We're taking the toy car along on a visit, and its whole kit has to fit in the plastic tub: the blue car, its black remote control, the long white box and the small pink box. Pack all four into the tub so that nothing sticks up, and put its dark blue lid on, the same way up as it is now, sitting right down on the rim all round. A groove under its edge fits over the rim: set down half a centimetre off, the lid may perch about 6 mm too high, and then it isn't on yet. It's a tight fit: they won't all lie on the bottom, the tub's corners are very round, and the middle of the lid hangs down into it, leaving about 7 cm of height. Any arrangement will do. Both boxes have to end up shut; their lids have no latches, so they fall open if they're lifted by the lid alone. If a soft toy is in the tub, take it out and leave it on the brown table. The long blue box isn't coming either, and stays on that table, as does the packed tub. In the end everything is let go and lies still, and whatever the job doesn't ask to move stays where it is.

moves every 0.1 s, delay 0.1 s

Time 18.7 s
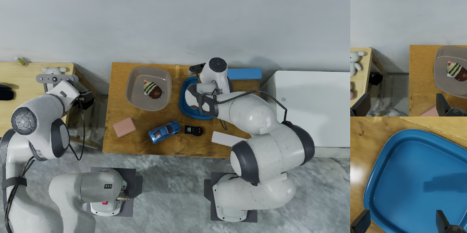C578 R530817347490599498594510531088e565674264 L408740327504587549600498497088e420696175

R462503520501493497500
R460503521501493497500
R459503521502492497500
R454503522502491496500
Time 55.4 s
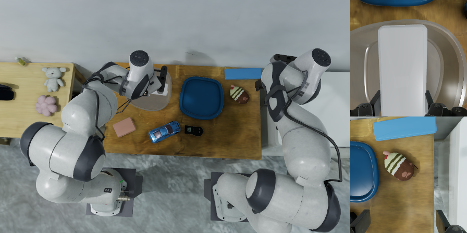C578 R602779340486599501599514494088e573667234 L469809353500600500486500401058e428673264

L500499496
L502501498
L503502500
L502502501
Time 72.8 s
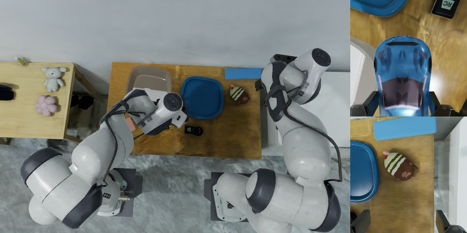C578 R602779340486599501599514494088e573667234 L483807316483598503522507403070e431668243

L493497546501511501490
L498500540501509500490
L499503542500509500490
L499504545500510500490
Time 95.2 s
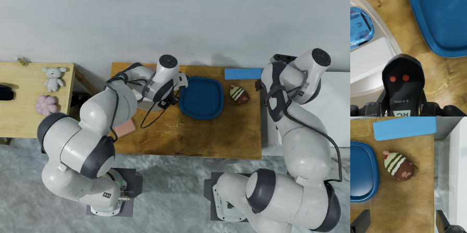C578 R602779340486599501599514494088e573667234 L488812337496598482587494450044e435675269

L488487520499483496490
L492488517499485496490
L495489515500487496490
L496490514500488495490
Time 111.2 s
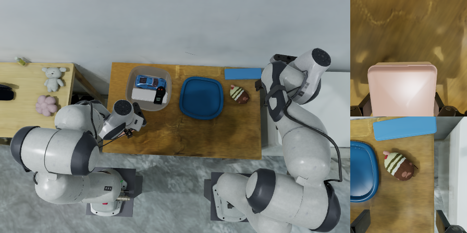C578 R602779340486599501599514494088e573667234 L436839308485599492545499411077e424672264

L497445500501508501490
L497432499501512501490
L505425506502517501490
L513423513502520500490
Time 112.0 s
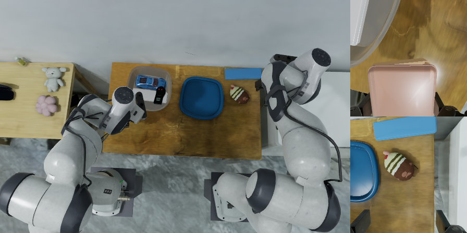C578 R602779340486599501599514494088e573667234 L439810319481598499522504403077e423668233

L524491522496510498490
L526495525495510498490
L530494532495511499490
L525496525495509499490
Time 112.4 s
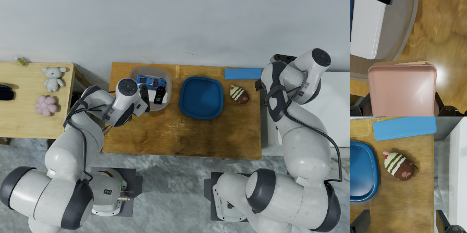C578 R602779340486599501599514494088e573667234 L444806328482598501514504401077e424668237

L525496528496510500490
L526497531496511500490
L527495533497511500490
L523496527497509501490
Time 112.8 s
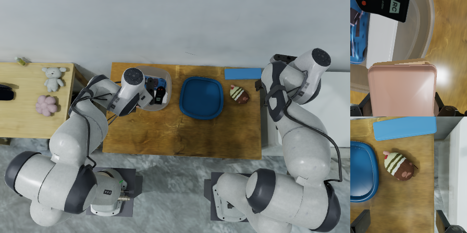C578 R602779340486599501599514494088e573667234 L450805337483599501507503400077e425668247

L521500523497510501490
L519503519497510501490
L518505516497510501490
L517504514497510501490
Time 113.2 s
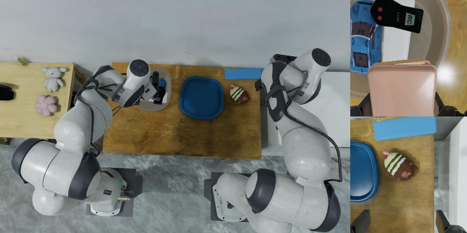C578 R602779340486599501599514494088e573667234 L455806345483598502500502400077e427670254

L515503511497509500490
L514502509498508500490
L511503506498507500490
L510504503499507500490
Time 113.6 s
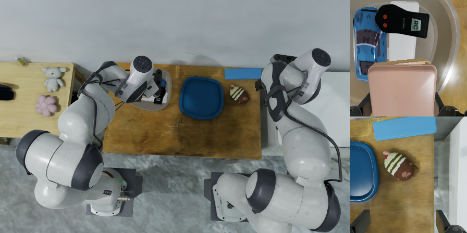C578 R602779340486599501599514494088e573667234 L457807349483598502495501400077e428671260

L510506502499508500490
L509507501499508500490
L509505500499507500490
L508502500499505500490
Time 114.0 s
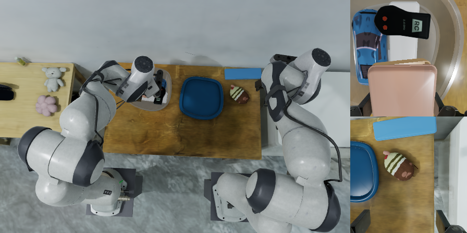C578 R602779340486599501599514494088e573667234 L457810350482598503491501400077e428672262

L508499500499504500490
L508498500499504500490
L508497500499504500490
L507497499499504500490
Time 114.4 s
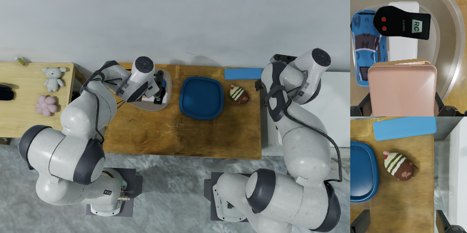C578 R602779340486599501599514494088e573667234 L458810350482598503490501401077e428672263

L506498499499503500490
L504499498
L501499498
L499500498
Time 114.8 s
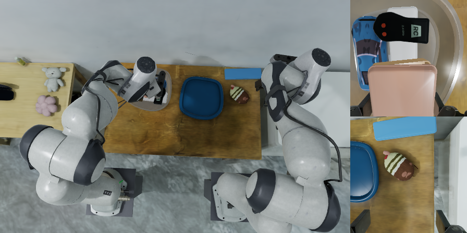C578 R602779340486599501599514494088e573667234 L460810350483598503486501401077e429672263

L498500499
hold
hold
hold
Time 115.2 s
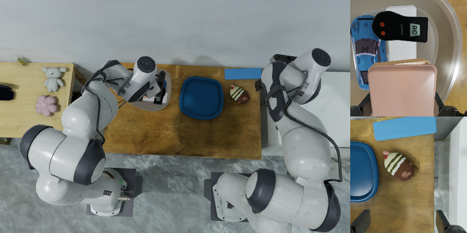C578 R602779340486599501599514494088e573667234 L459810350482598503486500401077e429672263

hold
L502500499
L502500499
hold
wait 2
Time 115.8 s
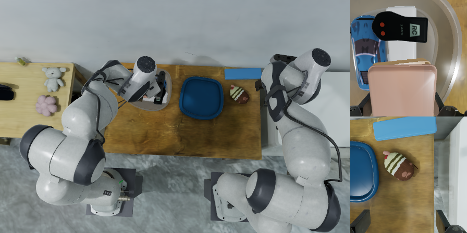C578 R602779340486599501599514494088e573667234 L459810350482598502486500401077e429672263

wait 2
L498509500
L497519500
L496533501
L497540502501499500490
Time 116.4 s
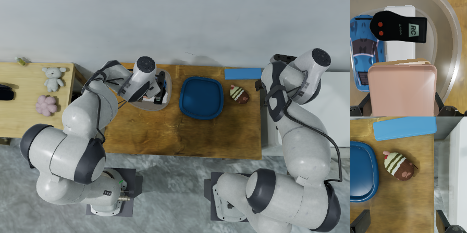C578 R602779340486599501599514494088e573667234 L459812350483598501487499401077e429673264

L497536502
L498532502
L499526503
L500517504503500501490
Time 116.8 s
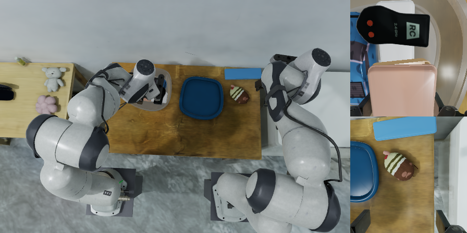C578 R602779340486599501599514494088e573667234 L458823349484599499487497401077e430676271

L500515505503500501490
L500513505504500501490
L500512505504500501490
L500512504504500501490
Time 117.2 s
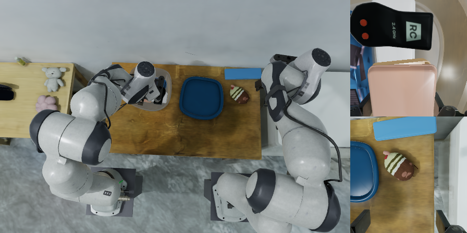C578 R602779340486599501599514494088e573667234 L458827349483599499487497401077e431678275

L501511504503500501490
L501509504503500501490
L501508504503500501490
L501508504504500501490
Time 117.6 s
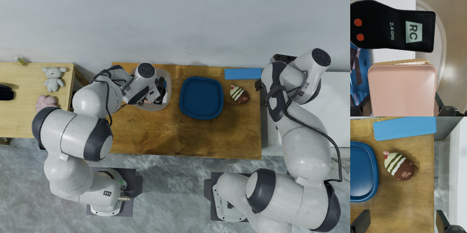C578 R602779340486599501599514494088e573667234 L458830349483599499487496401077e431679277

L501506504504500501490
L501505504504500501490
L501503503503500501490
L501502503503499500490
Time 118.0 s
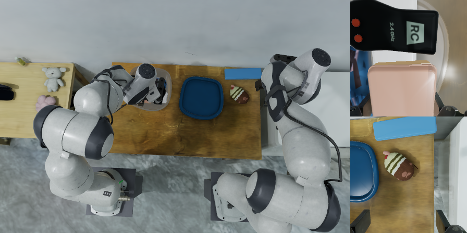C578 R602779340486599501599514494088e573667234 L458832349483599499487497401077e431680279

L500501503503499500490
L500501503503499500490
L500501502503500501514
L500502501502500500506
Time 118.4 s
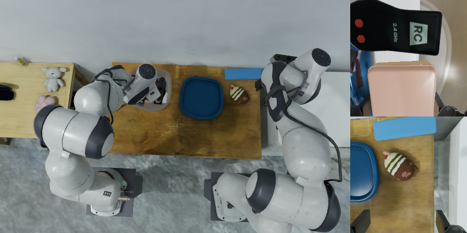C578 R602779340486599501599514494088e573667234 L459832350483598501487498401077e432680279

L500501499501500500506
L499501498
L499500498
L499500498
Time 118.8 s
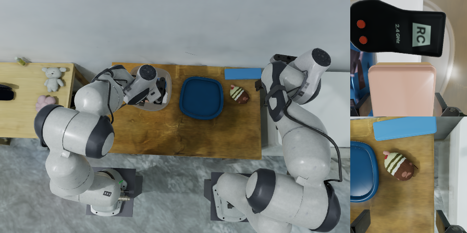C578 R602779340486599501599514494088e573667234 L459832351482598502487500401083e432680279

L499500498
L499500498
hold
hold
hold
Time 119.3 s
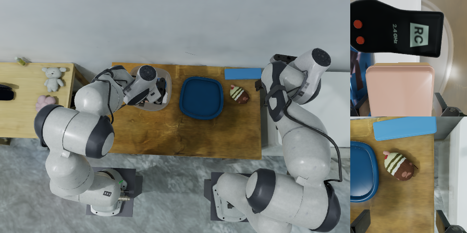C578 R602779340486599501599514494088e573667234 L459833350483598502487500401083e432680279

L499498500
L499498500
L499498500
L499498500
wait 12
R494507500500500500460 L500491500
R488514501500500500460 L500481500
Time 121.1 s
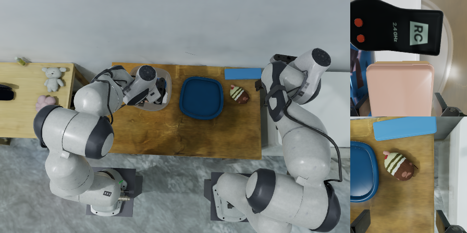C578 R602779340486599501599514494088e573667234 L458832350483598502488500401083e431679278

R478525503500500500460 L500469500
R470533505500500500465 L501459498
R465537507499501501481 L502455496
R464540508499502501489 L500456494498499499505
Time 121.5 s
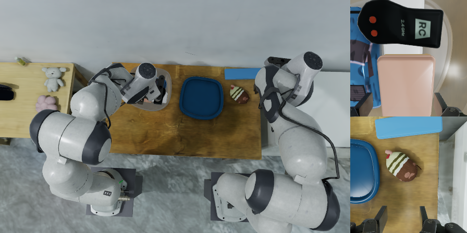C578 R597784340487599501599513496042e573667235 L458825352481598504488501401083e430677274

R464542509 L497459493498498498505
R465543510 L495463492498497498505
R472534509498502501500 L497473493498497498500
R472534509498502501500 L494478492498493497500
